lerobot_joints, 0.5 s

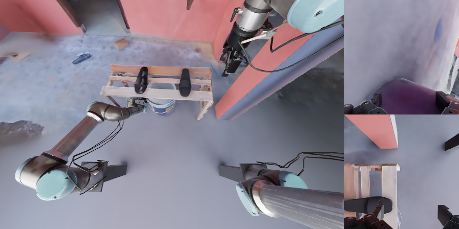R joints 107 -83 74 -82 -90 -69, 482 -217 810, 0 1 -100, -100 6 0, 88. L joints 74 18 38 -188 -131 110, 787 235 54, 30 -77 -56, 47 -39 79, 87. Camera 104 4 1178, 38 1 -92, 1 -100 -1
{"right_j1.pos": 106.8, "right_j2.pos": -82.6, "right_j3.pos": 74.4, "right_j4.pos": -82.1, "right_j5.pos": -89.9, "right_j6.pos": -69.5, "right_grip.pos": 100, "left_j1.pos": 74.3, "left_j2.pos": 18.2, "left_j3.pos": 38.1, "left_j4.pos": -187.7, "left_j5.pos": -131.2, "left_j6.pos": 109.6, "left_grip.pos": 99}

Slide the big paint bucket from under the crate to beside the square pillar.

{"right_j1.pos": 106.8, "right_j2.pos": -82.6, "right_j3.pos": 74.4, "right_j4.pos": -82.1, "right_j5.pos": -89.9, "right_j6.pos": -69.5, "right_grip.pos": 100, "left_j1.pos": 72.4, "left_j2.pos": 17.1, "left_j3.pos": 41.0, "left_j4.pos": -190.7, "left_j5.pos": -131.8, "left_j6.pos": 108.6, "left_grip.pos": 100}
